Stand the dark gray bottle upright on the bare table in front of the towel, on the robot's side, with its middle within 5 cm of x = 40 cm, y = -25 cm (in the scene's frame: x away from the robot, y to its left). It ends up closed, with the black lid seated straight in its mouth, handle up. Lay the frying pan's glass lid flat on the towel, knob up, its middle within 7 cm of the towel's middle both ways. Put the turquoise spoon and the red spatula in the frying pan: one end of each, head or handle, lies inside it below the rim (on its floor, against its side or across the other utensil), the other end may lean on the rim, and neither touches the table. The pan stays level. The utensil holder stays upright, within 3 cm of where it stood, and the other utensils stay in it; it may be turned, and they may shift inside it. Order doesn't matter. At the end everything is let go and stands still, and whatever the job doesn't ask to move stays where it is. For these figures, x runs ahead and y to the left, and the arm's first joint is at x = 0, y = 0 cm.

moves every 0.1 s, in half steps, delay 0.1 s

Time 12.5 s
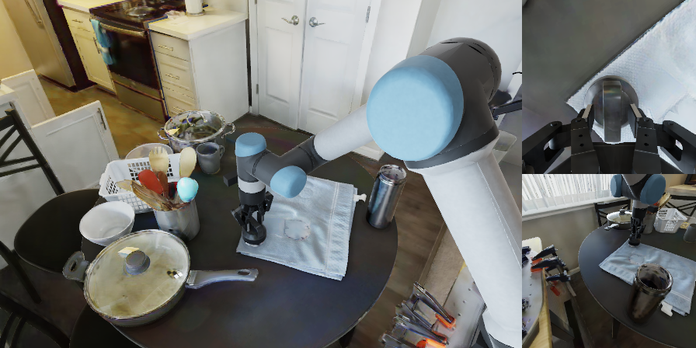C540 R495685411500600500581500559040

hold
R500498500500500500470
R500498500500500500482
R500498500500500500481
R500498500500500500481
R506470500
R513440500
R545404505
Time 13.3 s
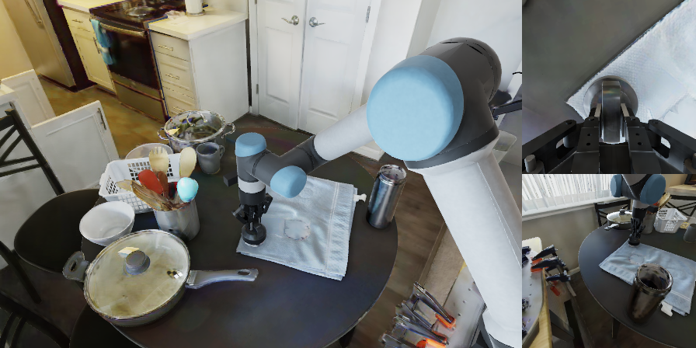C540 R495684411500600500581500559019

R579376511
R619364517
R650360521
R672362523
R684364525
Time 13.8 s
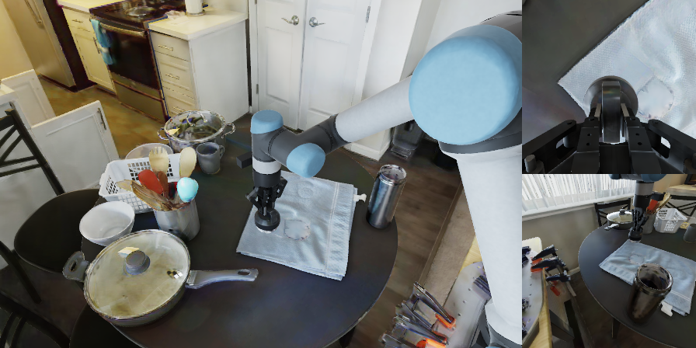C540 R507668412500600500581500559019

R689366524
R693366524
R693366524
R694366522
R696368523
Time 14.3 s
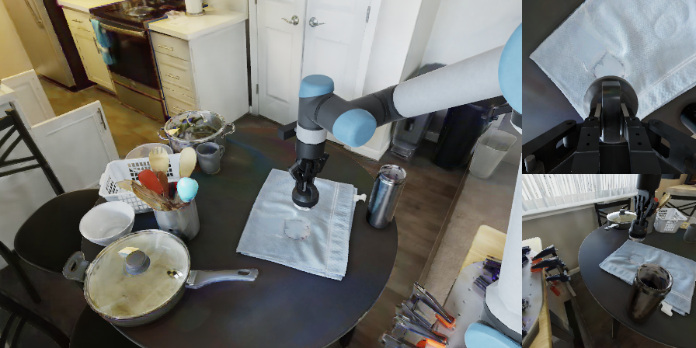C540 R535648416500600500581500559019

R696372523
R704388524
R710402524
R718430524
R725454525
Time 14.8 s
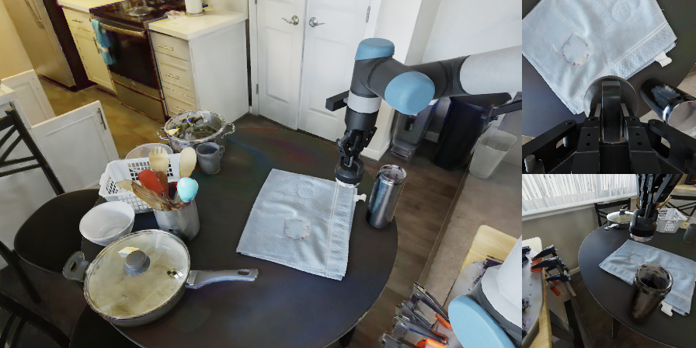C540 R565630420500600500581500559019

R712476524
R700488522
R657496518
R621498513
R578498507
